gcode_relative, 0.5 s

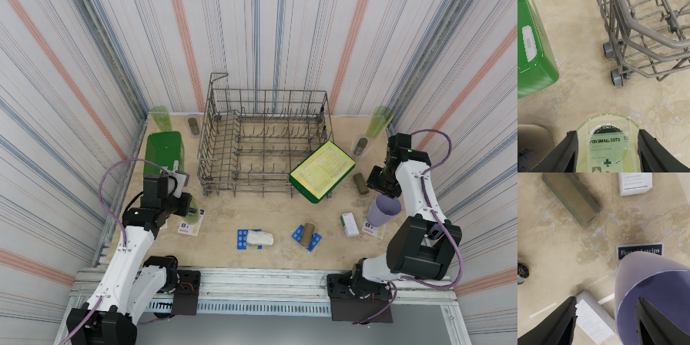R 283 -378 153, 19 -10 -98, -50 -86 -1, 40. L 244 269 150, 65 -15 -74, -23 -97 0, 40. Camera -165 10 952, 54 1 -84, 2 -100 0

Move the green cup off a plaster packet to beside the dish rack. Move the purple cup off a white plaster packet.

T1 G91 G1 X-2.9 Y-0.4 Z-1.7 A-0.3 B0.5 C0.1 S39.8
T2 G91 G1 X-9.5 Y-17.1 Z-15.2 A0.5 B3.6 C-2.6 S40.0
